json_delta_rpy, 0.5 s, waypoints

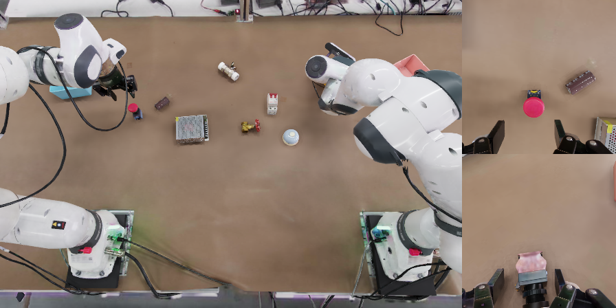R 646 -373 21, 46 -45 -77, -70 -72 0, 62. L 467 446 155, 0 -1 -100, 16 -99 1, 60. Camera -69 40 1031, 33 2 -94, 0 -100 -2

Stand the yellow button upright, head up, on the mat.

{"right": {"position": {"x": -4.9, "y": -6.9, "z": -3.7}, "rotation": {"roll": -1.7, "pitch": -1.8, "yaw": 1.3}}, "left": {"position": {"x": -0.5, "y": 0.1, "z": -0.2}, "rotation": {"roll": 0.2, "pitch": 0.2, "yaw": -0.1}}}
